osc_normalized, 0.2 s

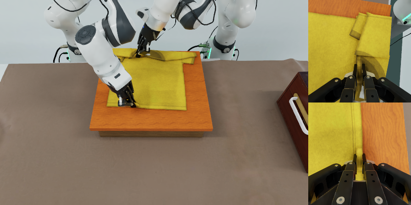R 507 -95 128, 6 34 -94, 99 -15 0, 12. L 224 -74 133, 4 -42 -90, -99 -13 1, 12. Camera 1051 -40 870, -59 3 -80, 4 100 1

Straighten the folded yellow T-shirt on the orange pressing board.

[0.000, 0.001, -0.002, 0.000, 0.000, 0.000, 1.00, 0.002, 0.001, 0.001, 0.000, 0.000, 0.000, 1.00]
